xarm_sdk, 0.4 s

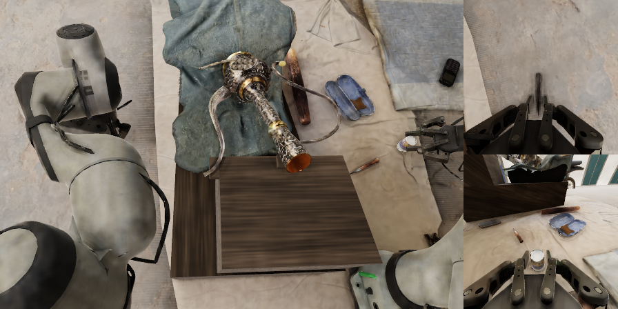R 376 -621 42, 15 85 -50, 98 -18 0, 45. L 379 244 19, -24 5 -97, 23 97 0, 30. Camera -1 -2 885, 37 -10 -92, -4 -100 9
right.set_servo_cartesian([375.6, -620.7, 42.3, -179.7, -59.8, 79.4])
right.set_gripper_position(434)
left.set_servo_cartesian([378.6, 244.2, 19.0, -179.8, -14.3, 166.9])
left.set_gripper_position(290)

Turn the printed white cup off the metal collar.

right.set_servo_cartesian([375.3, -620.8, 41.1, -179.7, -59.7, 79.3])
right.set_gripper_position(303)
left.set_servo_cartesian([378.4, 245.0, 19.3, -180.3, -14.2, 166.9])
left.set_gripper_position(287)
